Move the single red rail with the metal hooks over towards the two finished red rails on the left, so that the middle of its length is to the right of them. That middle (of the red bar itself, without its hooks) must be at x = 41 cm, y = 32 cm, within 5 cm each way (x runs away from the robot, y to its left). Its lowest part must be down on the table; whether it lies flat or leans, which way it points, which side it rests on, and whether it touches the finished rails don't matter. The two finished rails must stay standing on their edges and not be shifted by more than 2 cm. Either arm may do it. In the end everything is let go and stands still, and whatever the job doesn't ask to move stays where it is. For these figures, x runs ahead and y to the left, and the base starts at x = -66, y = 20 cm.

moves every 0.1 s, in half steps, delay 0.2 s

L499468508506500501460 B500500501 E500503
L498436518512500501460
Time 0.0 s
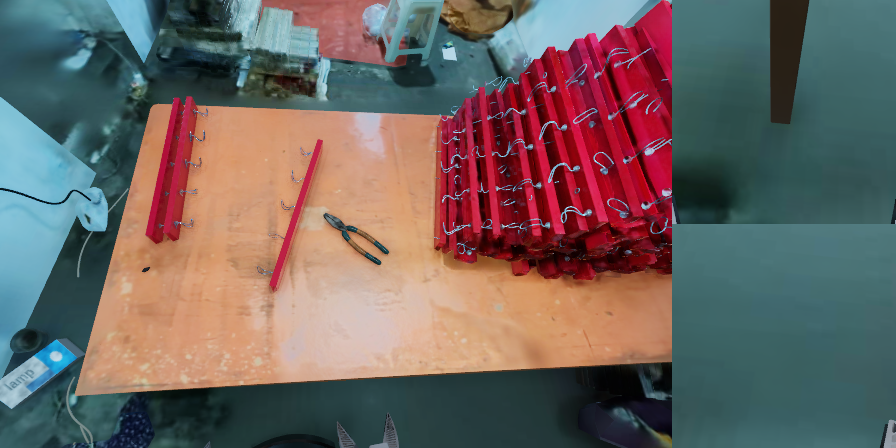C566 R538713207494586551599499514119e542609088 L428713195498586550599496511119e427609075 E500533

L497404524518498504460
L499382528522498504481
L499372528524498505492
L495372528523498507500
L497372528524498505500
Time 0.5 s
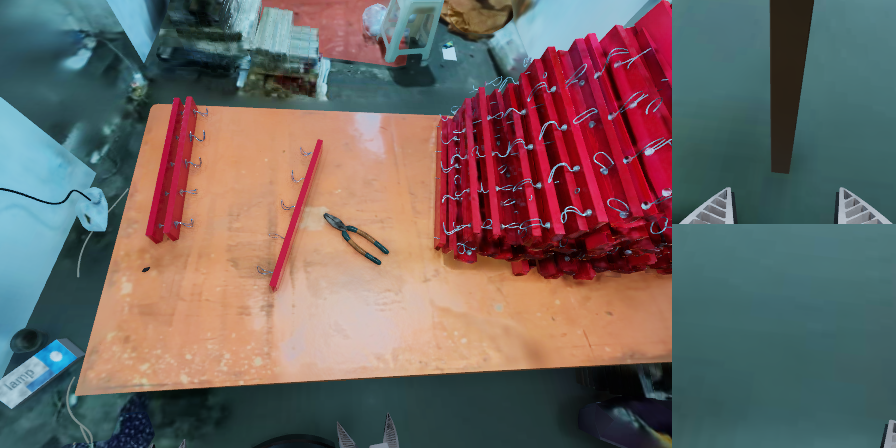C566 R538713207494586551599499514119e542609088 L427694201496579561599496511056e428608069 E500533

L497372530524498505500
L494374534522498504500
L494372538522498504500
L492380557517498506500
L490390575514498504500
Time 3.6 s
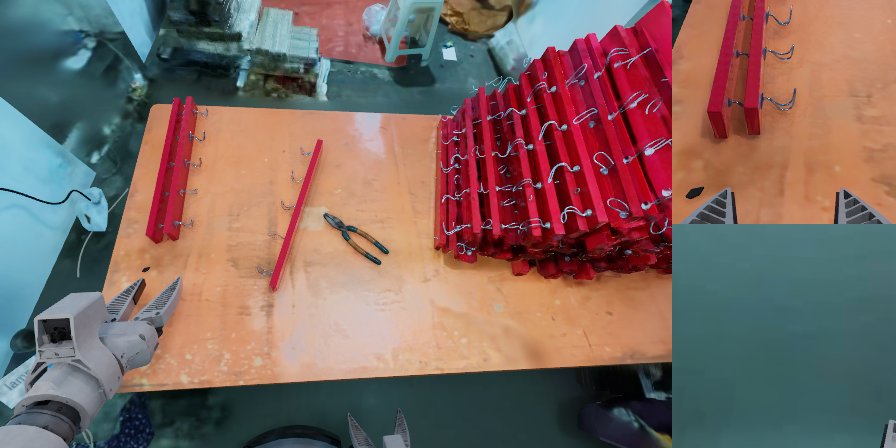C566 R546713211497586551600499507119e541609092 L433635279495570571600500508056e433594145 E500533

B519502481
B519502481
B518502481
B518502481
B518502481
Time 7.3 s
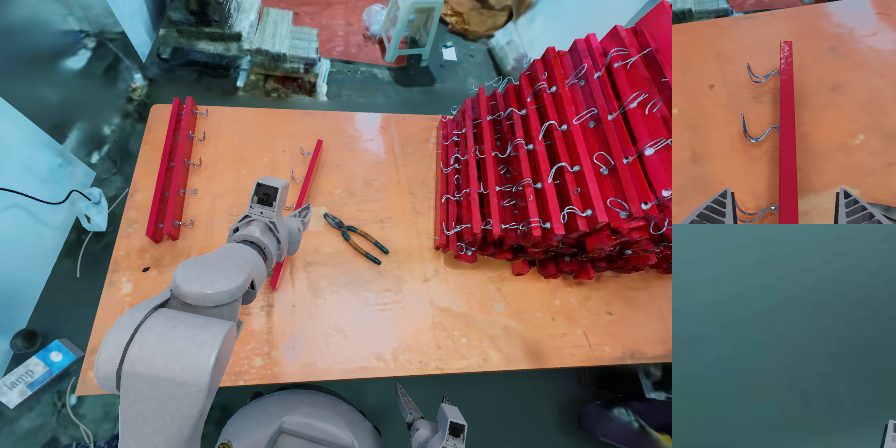C566 R578713223513586550597499476119e537609111 L491636322516570569597500477056e450594194 E500533

L506570498
L506554498
L506540498
L504520501
L504506501
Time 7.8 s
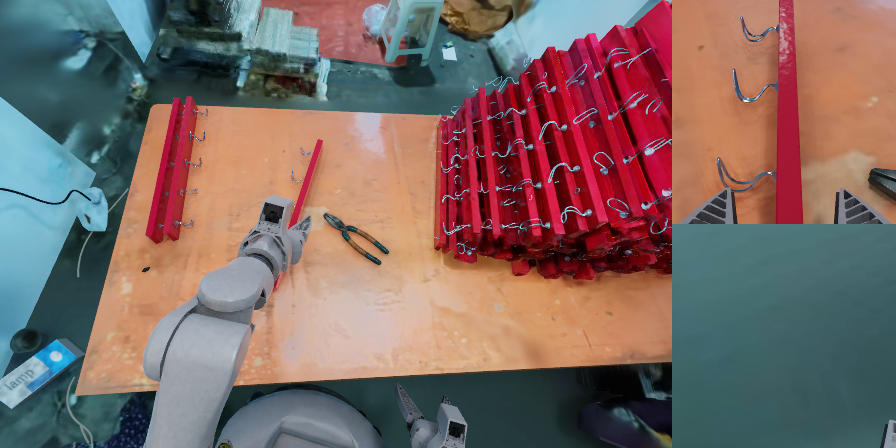C566 R578713223513586550597499476119e537609111 L491651322516571569597500477056e450597190 E500533

L504498501
L504498501
L504498501
hold
hold
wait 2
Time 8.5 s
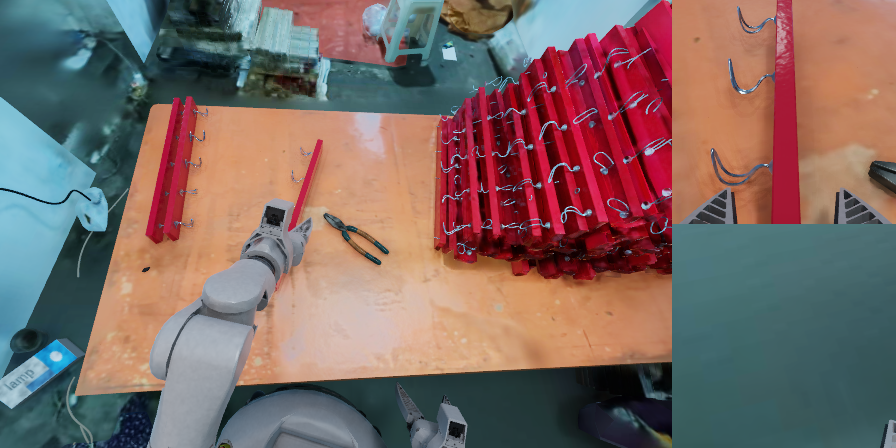C566 R578713223513586550597499476119e537609111 L491653322516571569597500477056e450598189 E500533

L501500502500498500460
L501500502500498500460
L500500500500500500465
L498500501500500500483
L500500500500500500484
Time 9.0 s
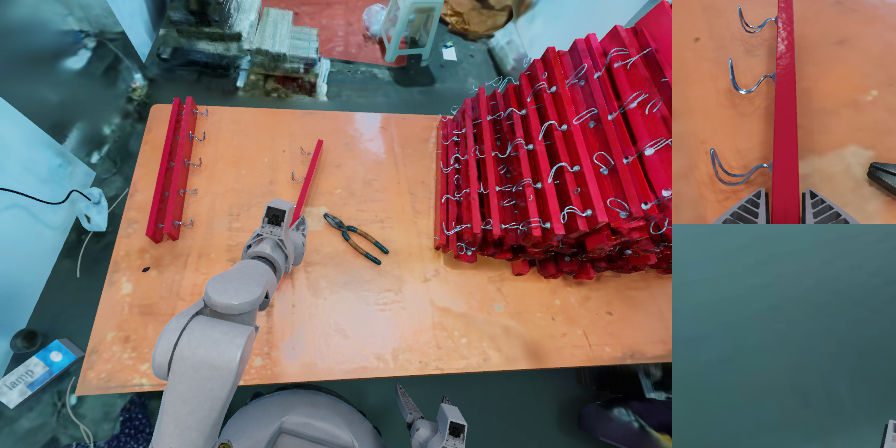C566 R578713223513586550597499476119e537609111 L492653322516571569598500478018e450598189 E500533

L500500500500500500484
hold
L498480501
L499462502
L479446514500496500490
L457440526500492500490
L429458544501486502490
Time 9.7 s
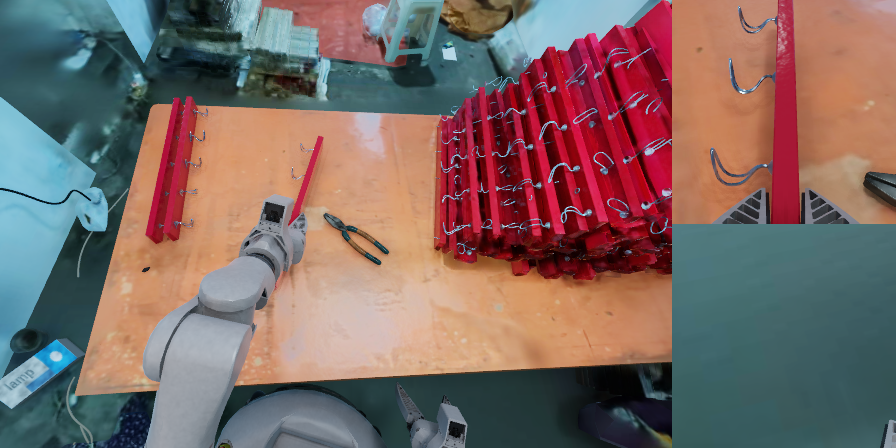C566 R578713223513586550597499476119e537609111 L492649322516571569598499478018e450597190 E500533

L409478556501482502490
L402492558501480502490
L403490562502480501490
L405492561501480502490
L405492561501482502490
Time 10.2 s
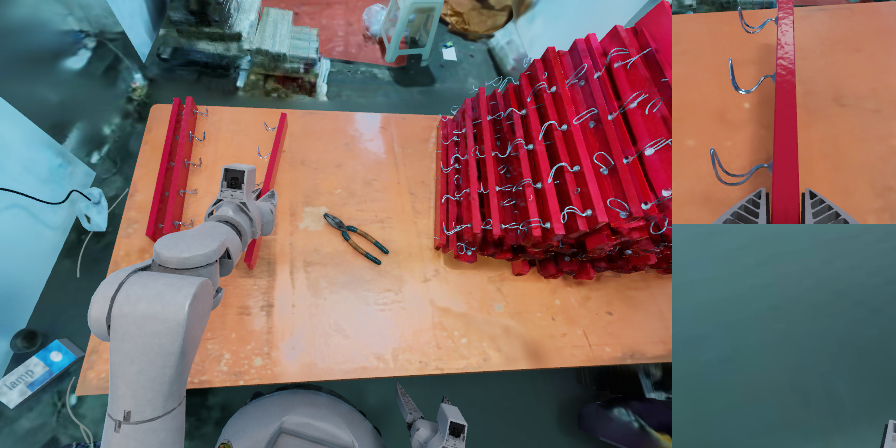C566 R578713223513586550597499476119e537609111 L472642333507571570600499492018e448591199 E500533

L412498559502484501490
L418508556502484501490
L446524538500488500490
L469532525500494500490
L487532512
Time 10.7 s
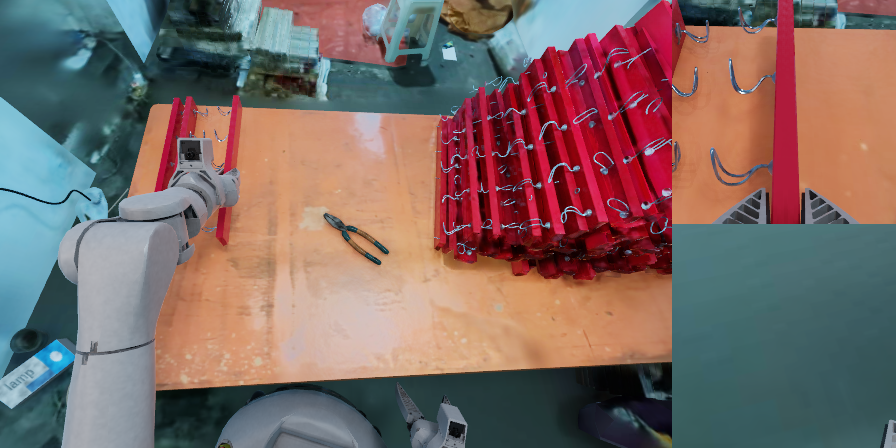C566 R578713223513586550597499476119e537609111 L450645347495571570600499507018e444584207 E500533

L491528506
L495522504
L496516501
L496506501
L498504501
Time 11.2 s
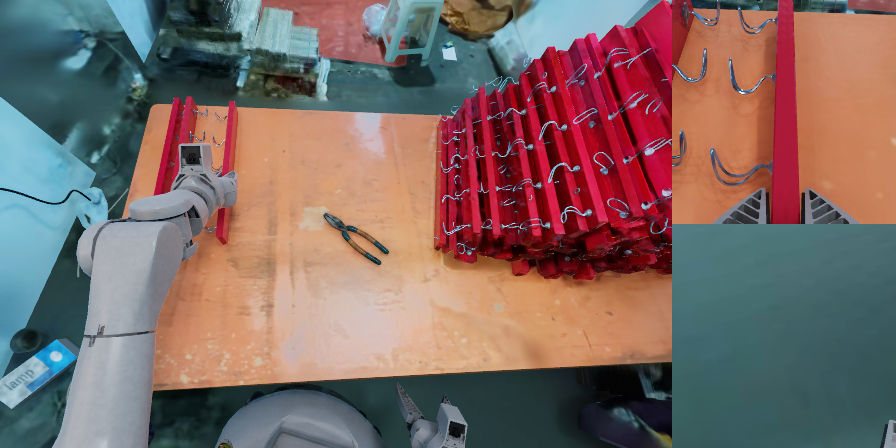C566 R578713223513586550597499476119e537609111 L448652349495571570600499508018e442582209 E500533

L498502499
L498502499
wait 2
L498502499500498500530
L498502501500498500530
L502500499500500500524
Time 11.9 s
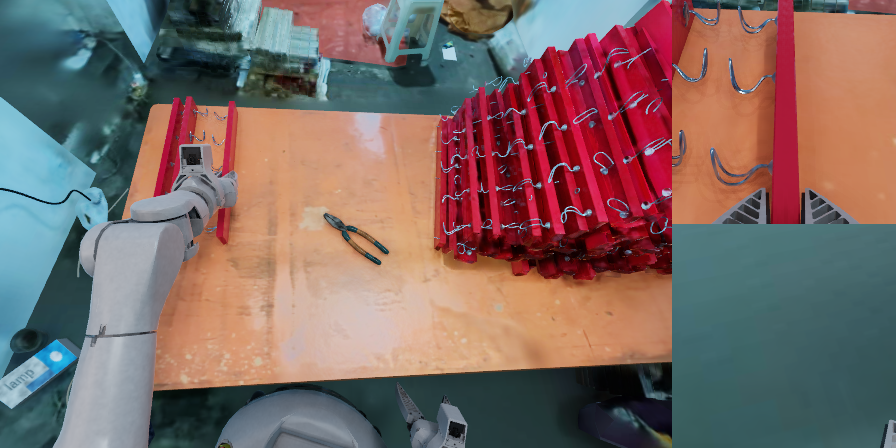C566 R578713223513586550597499476119e537609111 L447653349494571570600499509020e442582209 E500533

L502500499500500500505
hold
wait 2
L501478496
L499458490
L500436484
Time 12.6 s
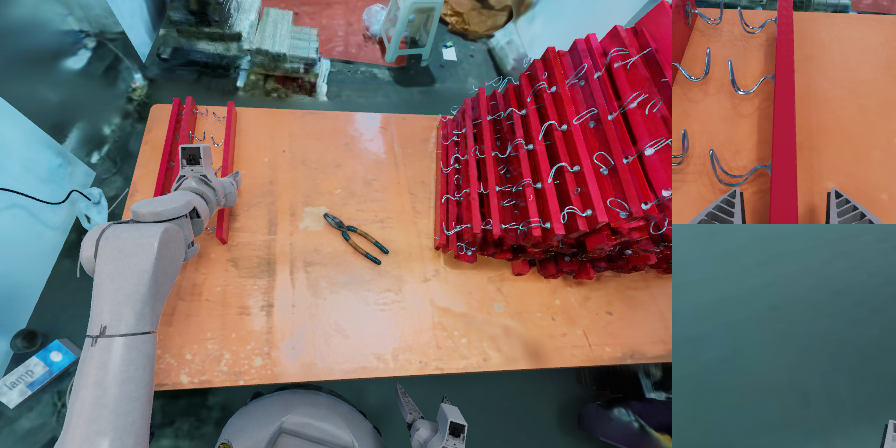C566 R578713223513586550597499476119e537609111 L447652349494571570600499509046e442583208 E500533

L500424477
L499428480
L499442482
L497470488
L497490497
